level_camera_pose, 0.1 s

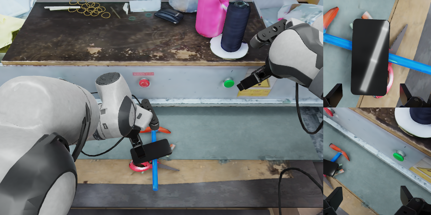R 265 561 515, -30 89 34, 80 4 60, 88. L -85 834 431, 18 98 -10, 34 -15 -93, 88. Camera 933, 0 80 59, 100 0 0
R566640379470589534580504560088 L479709358518598490534485407088

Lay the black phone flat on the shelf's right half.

R566648370468589531572502569088 L481713359519598490530484406088
